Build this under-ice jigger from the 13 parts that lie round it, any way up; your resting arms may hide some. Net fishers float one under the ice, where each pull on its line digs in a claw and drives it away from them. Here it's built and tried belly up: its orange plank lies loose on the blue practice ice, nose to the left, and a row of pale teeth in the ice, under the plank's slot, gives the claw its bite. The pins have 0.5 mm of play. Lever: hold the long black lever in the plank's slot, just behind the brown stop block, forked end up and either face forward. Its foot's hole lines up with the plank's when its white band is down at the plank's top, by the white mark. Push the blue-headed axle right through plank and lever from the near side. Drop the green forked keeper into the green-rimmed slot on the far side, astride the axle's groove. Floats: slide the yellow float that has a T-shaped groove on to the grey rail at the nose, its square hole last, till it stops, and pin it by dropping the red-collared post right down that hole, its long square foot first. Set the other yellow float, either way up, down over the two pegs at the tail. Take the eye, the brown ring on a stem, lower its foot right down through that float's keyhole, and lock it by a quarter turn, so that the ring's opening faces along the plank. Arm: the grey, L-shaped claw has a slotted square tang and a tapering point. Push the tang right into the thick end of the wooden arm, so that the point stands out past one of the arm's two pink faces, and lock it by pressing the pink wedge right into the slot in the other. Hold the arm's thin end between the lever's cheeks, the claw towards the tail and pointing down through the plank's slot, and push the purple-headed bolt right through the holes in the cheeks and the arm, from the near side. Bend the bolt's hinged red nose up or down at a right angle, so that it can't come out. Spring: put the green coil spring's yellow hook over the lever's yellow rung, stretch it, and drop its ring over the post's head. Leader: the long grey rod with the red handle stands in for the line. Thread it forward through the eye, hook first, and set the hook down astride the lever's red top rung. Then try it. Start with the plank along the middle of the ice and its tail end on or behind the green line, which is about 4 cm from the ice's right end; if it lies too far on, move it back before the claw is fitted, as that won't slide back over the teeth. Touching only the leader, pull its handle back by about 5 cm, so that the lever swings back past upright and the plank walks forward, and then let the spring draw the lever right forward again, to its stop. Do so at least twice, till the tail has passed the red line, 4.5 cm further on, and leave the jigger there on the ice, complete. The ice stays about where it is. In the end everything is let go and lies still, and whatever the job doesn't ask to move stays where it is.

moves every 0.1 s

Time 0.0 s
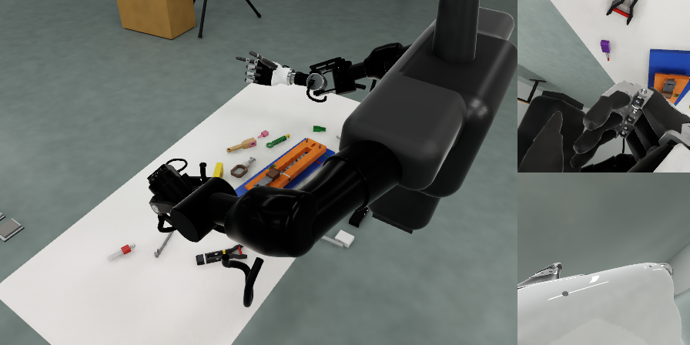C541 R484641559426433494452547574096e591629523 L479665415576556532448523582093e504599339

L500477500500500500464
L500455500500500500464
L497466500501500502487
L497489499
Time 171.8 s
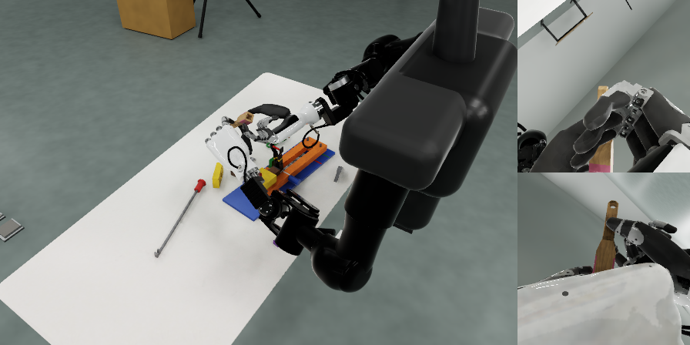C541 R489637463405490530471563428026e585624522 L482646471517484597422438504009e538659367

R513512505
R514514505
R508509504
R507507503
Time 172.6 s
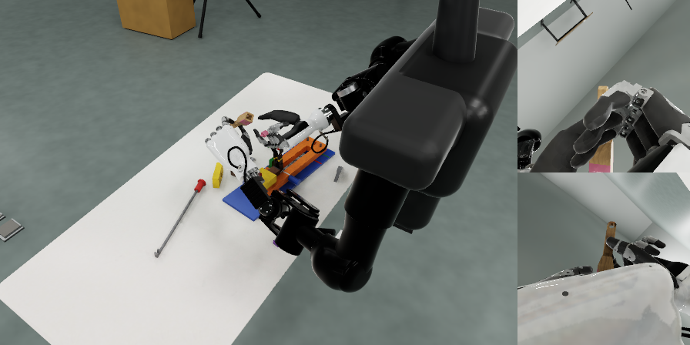C541 R496643465405490530471563428026e591627525 L482646471517484597422438504009e538659367

R506505502
R506505502
R504505501
R502503501
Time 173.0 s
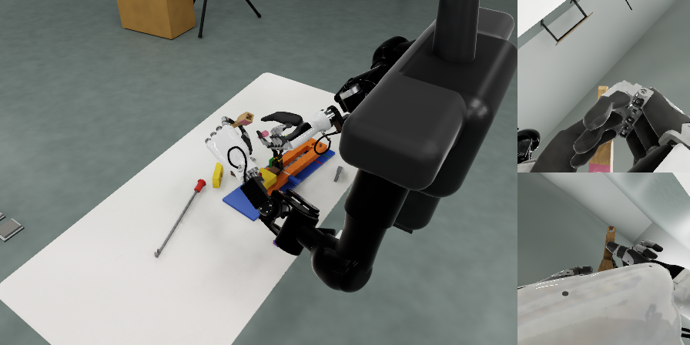C541 R497644466405490530471563428026e593627525 L482646471517484597422438504009e538659367

Re498496502
Re498496502
hold
hold
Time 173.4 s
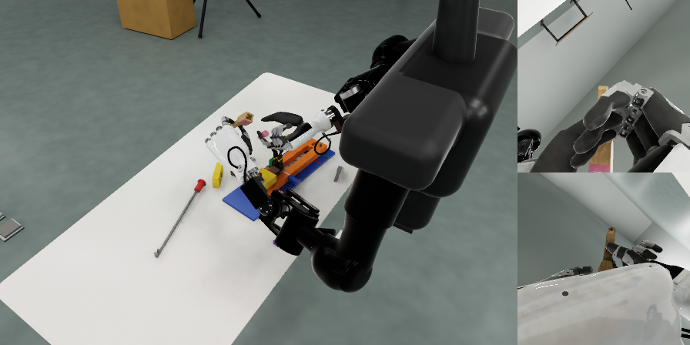C541 R498645466405490530471563428027e593626526 L482646471517484597422438504009e538659367

hold
R501499500e500500500
R501498499501499502500e501501500
R501495499502499504500e503502500
R501494500502499505500e504503501
R502492500502498506500e506503501
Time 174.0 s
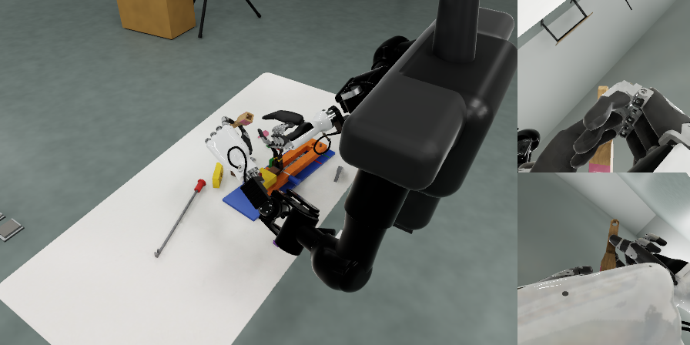C541 R498642465405483527469563429027e594627526 L482646471517484597422438504009e538659367

R503489501504498507500e508504502
R505488501505498508500e509505502
R507487499505497509500e510505501
R508487498506496510500e512506501
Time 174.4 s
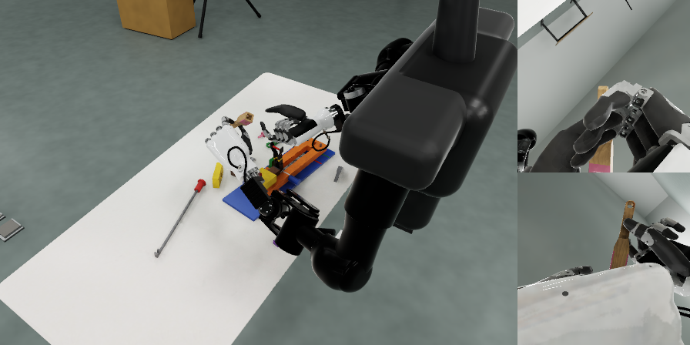C541 R500636465407469521463563432027e598629526 L482646471517484597422438504009e538659367

R509486497508496510500e513506501
R511487497509497511500e513506501
R513487496510496512500e515506501
R515490496511496511500e516506501
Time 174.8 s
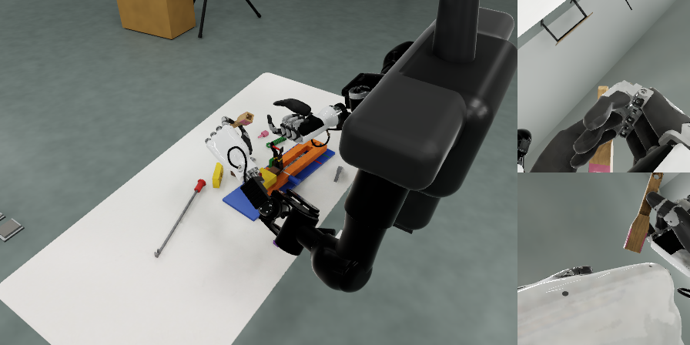C541 R505630463413451509456566439027e603632527 L482646471517484597422438504009e538659367

R517492496512496511500e517506501
R518495494514496511500e518506500
R518499494515496510500e518506500
R519501493516496510500e519505500
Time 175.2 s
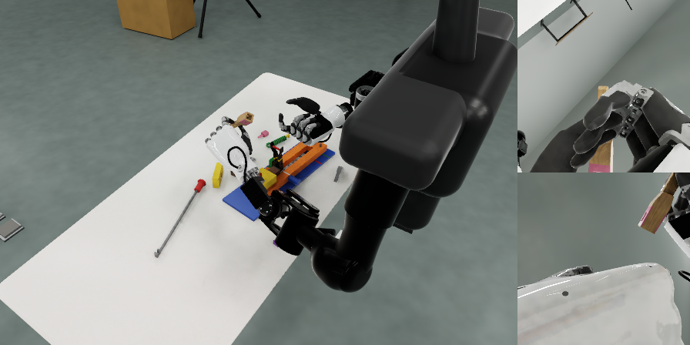C541 R513628460423437491448570451027e610634527 L482646471517484597422438504009e538659367

R520505493517496510500e519504499
R520509493518496509500e520504499
R520513494520497507500e520503499
R519517495520497506500e520503498
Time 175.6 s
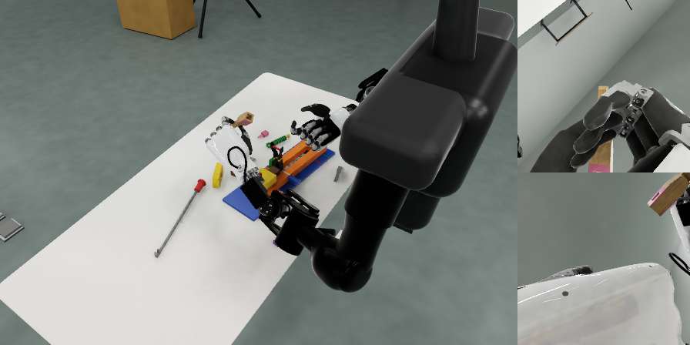C541 R521631456433433468441574469027e618635526 L482646471517484597422438504009e538659367

R519520496521497506500e520503498
R518524497521498505500e520502497
R517526499522499504500e520501497
R516528501522499504500e519500497
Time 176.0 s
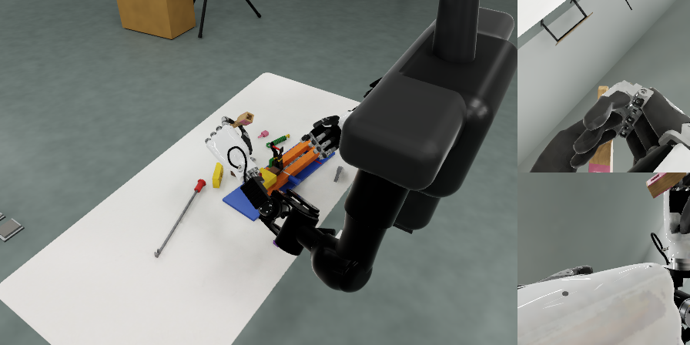C541 R528641455440442445435576492027e626636525 L482646471517484597422438504009e538659367

R516529504522499503500e519499497
R515531507522499501500e519499497
R514531509522500501500e518498497
R513530511521500501500e517498497
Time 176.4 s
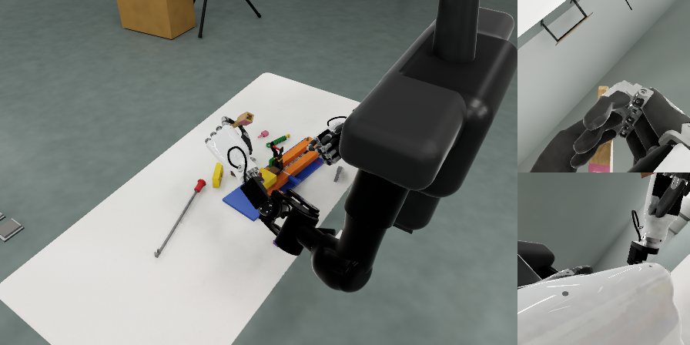C541 R534654457443462427433572516027e634635524 L482646471517484597422438504009e538659367

R513529513520500500500e516498497
R511528515520501500500e515497497
R511526516519501500500e514497497
R511524516518501499500e513497497
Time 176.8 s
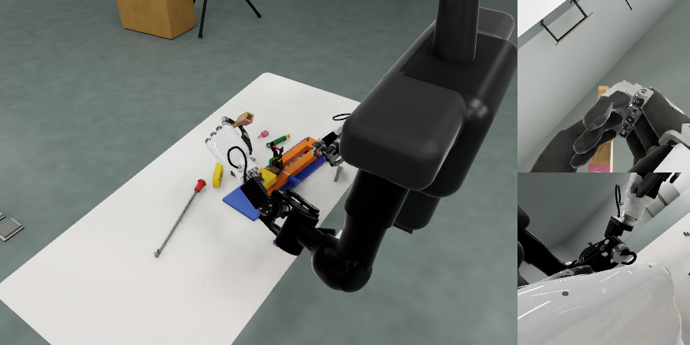C541 R539666463442485420432564537027e640634523 L482646471517484597422438504009e538659367

R510522517517501499500e512497497
R509518517515501500500e511497497
R508516517514501499500e510497498
R508514515512501499500e509497498
